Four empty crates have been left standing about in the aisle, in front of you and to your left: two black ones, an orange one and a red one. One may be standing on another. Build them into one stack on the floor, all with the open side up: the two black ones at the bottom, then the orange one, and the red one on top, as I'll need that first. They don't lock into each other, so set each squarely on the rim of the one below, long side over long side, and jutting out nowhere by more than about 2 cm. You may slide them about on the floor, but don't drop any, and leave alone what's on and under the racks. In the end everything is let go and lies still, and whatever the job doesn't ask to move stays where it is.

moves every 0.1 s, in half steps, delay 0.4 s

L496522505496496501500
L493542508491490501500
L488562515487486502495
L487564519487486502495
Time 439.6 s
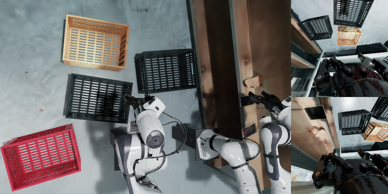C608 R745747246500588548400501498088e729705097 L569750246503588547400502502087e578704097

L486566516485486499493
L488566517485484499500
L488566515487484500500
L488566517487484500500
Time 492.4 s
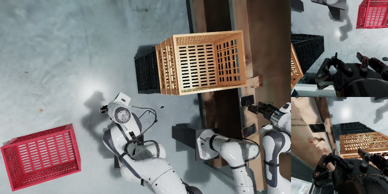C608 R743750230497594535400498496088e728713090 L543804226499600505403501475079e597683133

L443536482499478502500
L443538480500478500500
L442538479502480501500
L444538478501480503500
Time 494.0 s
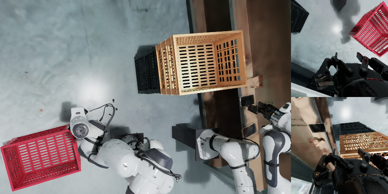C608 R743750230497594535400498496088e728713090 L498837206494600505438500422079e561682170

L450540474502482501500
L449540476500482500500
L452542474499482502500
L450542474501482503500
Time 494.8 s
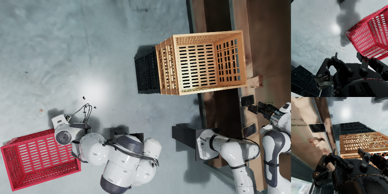C608 R743750230497594535400498496088e728713090 L477854194492600503462499407079e538694179

L452542472499484502500
L452542474499484502500
L452544472500482500500
L451544470502482501500
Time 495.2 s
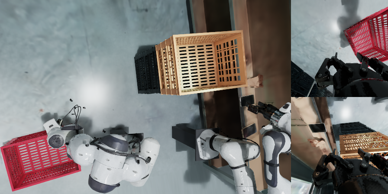C608 R743750230497594535400498496088e728713090 L467863187492600502475500403079e528703179

L451542470502484501500
L452542472502484501500
L454544475500482500500
L452546472500482500500
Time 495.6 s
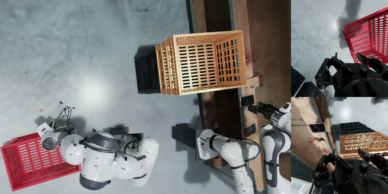C608 R743750230497594535400498496088e728713090 L458872181491600501487500401079e519712179

L453546471499484502500
L453544471501484503500
L453544471502484501500
L454542473500484500500
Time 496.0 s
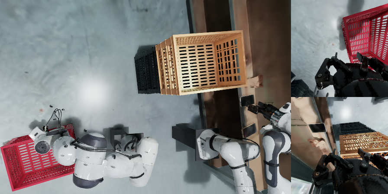C608 R743750230497594535400498496088e728713090 L448881175491600500500500400079e512722177

L470526483500490500500
L478522490500492500500
L481520489502490501500
L476524483500492500500
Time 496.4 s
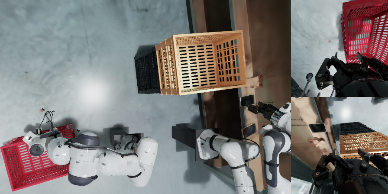C608 R743750230497594535400498496088e728713090 L439890169490600499512500401079e507732176

L479522486500494500500
L487508493
L491506497502496501500
L494510494
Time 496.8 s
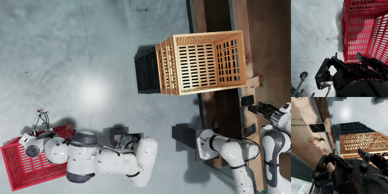C608 R743750230497594535400498496088e728713090 L435895166490599498517500401079e505739176

L490512492500496500500
L489512494
L491510497500496500500
L491510495
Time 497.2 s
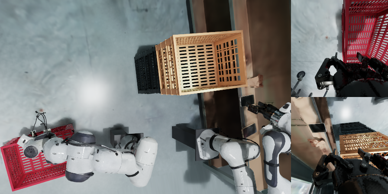C608 R743750230497594535400498496088e728713090 L433897165490599498519500402079e504742175

L493506495
L497502497
hold
hold
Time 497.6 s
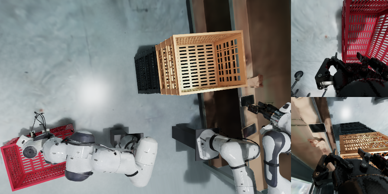C608 R743750230497594535400498496088e728713090 L431900164490599497521500402079e504745175

hold
L500516500
L499534502
L497556501502498501492
L496562501501498503492
L496538501501500503494
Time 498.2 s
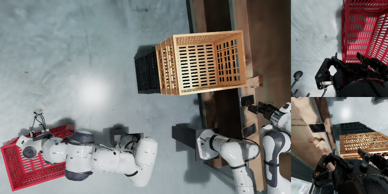C608 R743750230497594535400498496088e728713090 L431901163490600497521499402079e503748175

L495530502499500502481
L495528502500500500481
L497536501500500500484
L498526499500500500493
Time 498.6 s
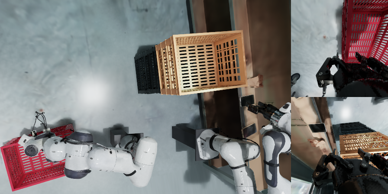C608 R743750230497594535400498496088e728713090 L432912163490599498522500402071e502756174

L496514501501500503488
L496514501502500501488
L498520499500500500491
L496518499
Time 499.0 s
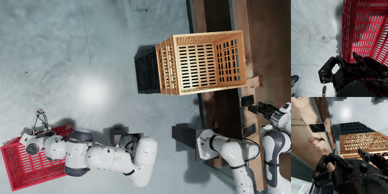C608 R743750230497594535400498496088e728713090 L432918164490600498522500402052e502762174

L497510501
L498510499
L498512499
L498510499500500500460
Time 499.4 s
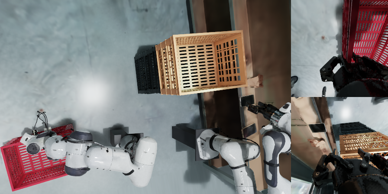C608 R743750230497594535400498496088e728713090 L431921164490599498522500402040e502766173

L498504499500500500460
L498500499500500500463
L498500499500500500472
L498500499500500500481
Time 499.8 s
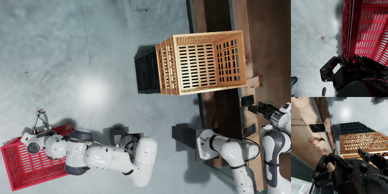C608 R743750230497594535400498496088e728713090 L431923164490599498522500402037e503768173

L498500499500500500486
L498500499500500500486
L498500499500500500486
L501482503
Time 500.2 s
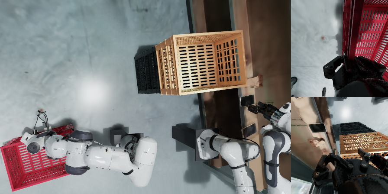C608 R743750230497594535400498496088e728713090 L431923164490599498522500402014e503768173

L504462506
L514432515499506502490
L520414526499510502490
L529406527499512502490
L535408527497510501490
L532420524497510501490
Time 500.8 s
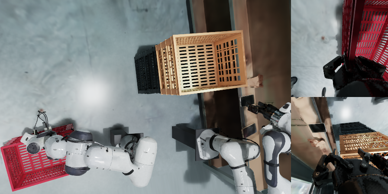C608 R743750230497594535400498496088e728713090 L433918166491600499521501402014e503761174

L526430522497510503490
L516448514499508502490
L510460508499506502490
L504476501
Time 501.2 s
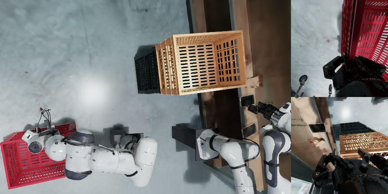C608 R743750230497594535400498496088e728713090 L439902172491600500513501401015e504745176

L498484499
L497488497
L497488497
L496488499
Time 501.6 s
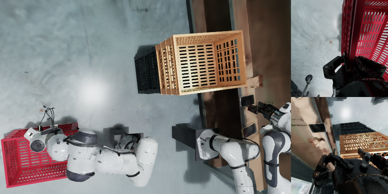C608 R743750230497594535400498496088e728713090 L442896175491600500509501400015e506737177

L496488499
L496490499
L499494497
hold
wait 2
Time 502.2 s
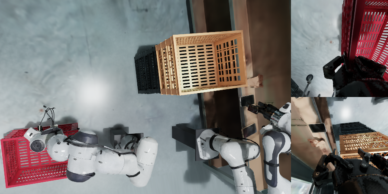C608 R743750230497594535400498496088e728713090 L442894175490600500509501400015e506736177

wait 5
L507486509500502500490
L515470516500506500490
L530444528500510500490
L537430534500512500490
L544422539500514500490
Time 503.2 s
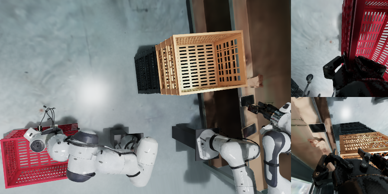C608 R743750230497594535400498496088e728713090 L442894175490600500509500400015e508733178

L545418541500516500490
L545418539500516500490
L545418539500516500490
L547418540500516500490
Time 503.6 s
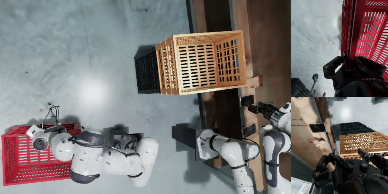C608 R743750230497594535400498496088e728713090 L449880182490599501500501400015e514722180

L547418542498518499490
L547418542498518499490
L544418543500516500490
L543420541500516500490
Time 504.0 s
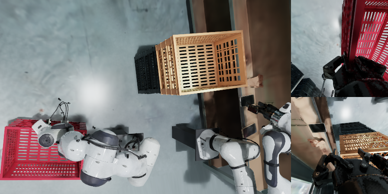C608 R743750230497594535400498496088e728713090 L458863191490599502488501401015e526706182

L544418539500518500490
L543418541500518500490
L544418543500518500490
L545418541498518499490
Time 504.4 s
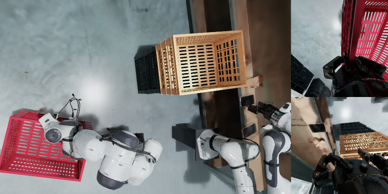C608 R743750230497594535400498496088e728713090 L469846201490599503476501403015e542693182

L543418541497518501490
L539416539499518502490
L539416539499520502490
L541416540498520499490
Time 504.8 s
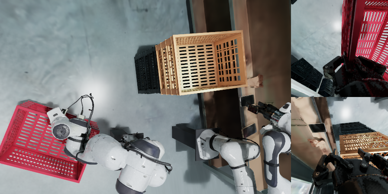C608 R743750230497594535400498496088e728713090 L480830210491599505463501407015e558683173

L543414541497520501490
L543414541497520501490
L542414538497520501490
L542414538497520501490
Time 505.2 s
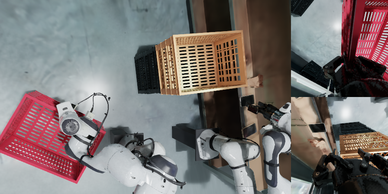C608 R743750230497594535400498496088e728713090 L490813218492599507450502414015e571679159

L544412539497522501490
L544408539497522503490
L545408535497522503490
L545410535497522503490
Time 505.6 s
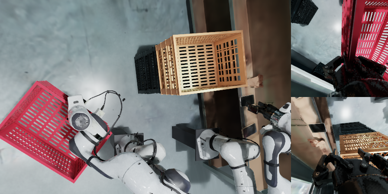C608 R743750230497594535400498496088e728713090 L501797227493599508438502422015e580678147

L547410536497524501490
L549410534497524501490
L550408533497524503490
L551408529499524504490
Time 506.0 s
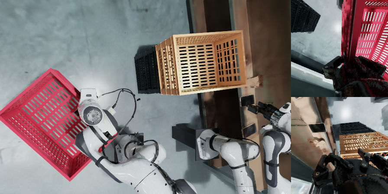C608 R743750230497594535400498496088e728713090 L513780235494599509425502433015e586680138

L552408527497526503490
L555408526497526503490
L556408526499526504490
L559408525499526504490
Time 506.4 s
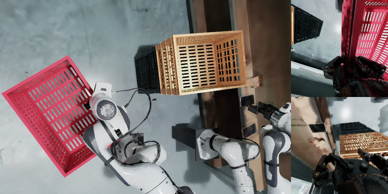C608 R743750230497594535400498496088e728713090 L525764241496599510415502448015e588682132

L558410521499528504490
L559410519499528504490
L561410520499528504490
L565410515499526504490
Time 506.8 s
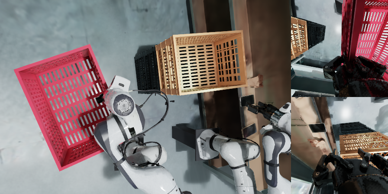C608 R743750230497594535400498496088e728713090 L539748246498599511406502466015e588683129

L566412513499526504490
L565412515499528504490
L565416515499528504490
L567418515499526504490
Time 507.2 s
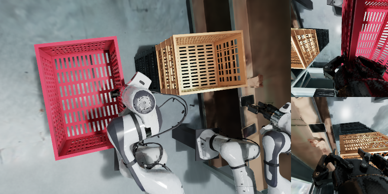C608 R743750230497594535400498496088e728713090 L554732249500599511401502486015e586683128

L570420512501526504490
L562432509501524504490
L556440509501522504490
L552448510501520504490
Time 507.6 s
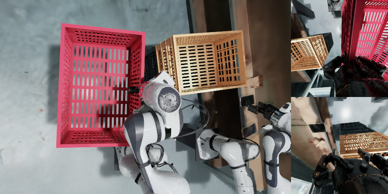C608 R743750230497594535400498496088e728713090 L569717250503599510400502506015e585682130

L553448512501520504490
L558450510501522503490
L559454508501522503490
L556456509501520503490
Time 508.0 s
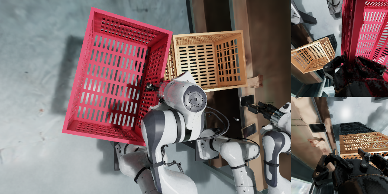C608 R743750230497594535400498496088e728713090 L582707250504599510403502523015e584681133

L559458508501520504490
L562460509501522503490
L562462509503522503490
L564466510503522503490
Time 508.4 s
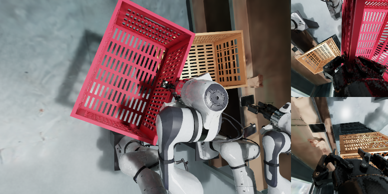C608 R743750230497594535400498496088e728713090 L595700251506599509407502538015e583680137

L565470508501522504490
L567474509501522503490
L566476511502522501490
L564478510504522501490
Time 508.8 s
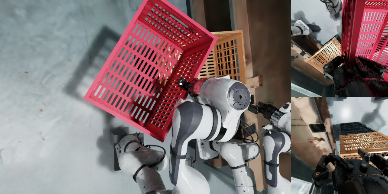C608 R743750230497594535400498496088e728713090 L609695250507599508415502552015e583679142

L565480508503522503490
L571484510503522503490
L570486512504522501490
L566488511502522501490
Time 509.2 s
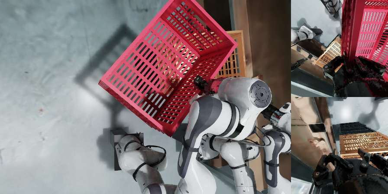C608 R743750230497594535400498496088e728713090 L623692250508599506424502565015e584678147

L566490511502522501490
L570492512504522501490
L568494511504522501490
L567496513504522501490
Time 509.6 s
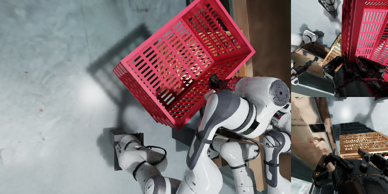C608 R743750230497594535400498496088e728713090 L637692250509600505436502577015e586678153

L567496513504522501490
L567498513504522501490
L567498513504520499490
L567500513504520499490
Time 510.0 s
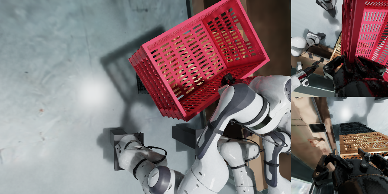C608 R743750230497594535400498496088e728713090 L652693250509600503449502586015e589678160

L567500513504522499490
L567504513504522499490
L563504514503518499490
L552502514503516499490
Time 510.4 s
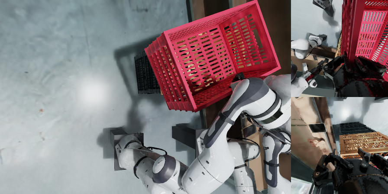C608 R743750230497594535400498496088e728713090 L666696251509600502463502593015e593679167

L540496514503512499490
L528496512504510499490
L520496509504508499490
L520498509503508499490
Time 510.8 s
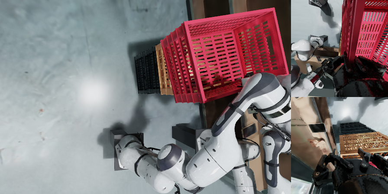C608 R743750230497594535400498496088e728713090 L680699251509600500476502597015e598681174

L521496512503506497490
L516496514503504497490
L512494513504504499490
L513494511504506499490
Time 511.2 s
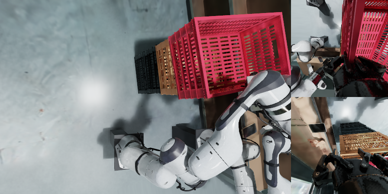C608 R743750230497594535400498496088e728713090 L685701251509600500482502598015e601683178

L515496512503506499490
L513494511
L506490513
L501488509
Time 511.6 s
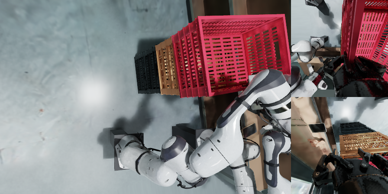C608 R743750230497594535400498496088e728713090 L688702251509600500485501599015e602683180

L499488508
L499488508
L500490511
L500490511
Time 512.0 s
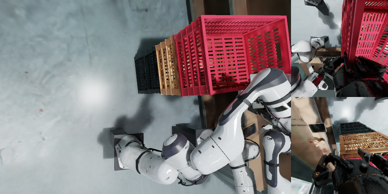C608 R743750230497594535400498496088e728713090 L689703251509600499487502599015e603684181

L501492509
L501496504
hold
hold
hold
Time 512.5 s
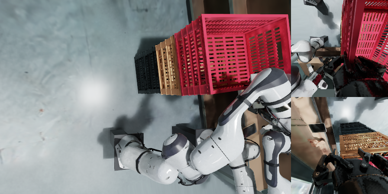C608 R743750230497594535400498496088e728713090 L689702252510600501486501599015e603684181

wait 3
L502506501
L503512499
L503512499501500498490
L503512499
L501510498
L500512500
